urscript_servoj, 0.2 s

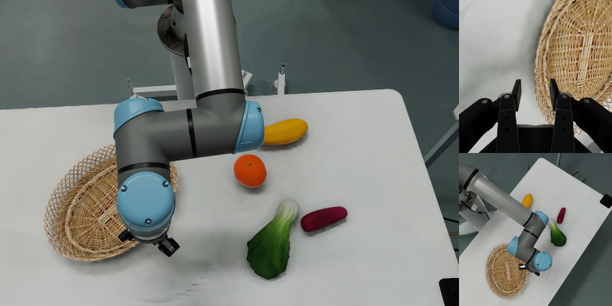R joints 122 -123 -79 -79 82 53, 638 195 87, -9 -22 -97, -35 -91 24, 40. Camera 809 438 887, -44 -18 -88, -39 92 1
servoj([2.1240, -2.1548, -1.3756, -1.3742, 1.4374, 0.9277])
rq_move(139)

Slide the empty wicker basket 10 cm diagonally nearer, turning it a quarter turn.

servoj([2.1222, -2.1569, -1.3785, -1.3702, 1.4380, 0.9261])
rq_move(140)
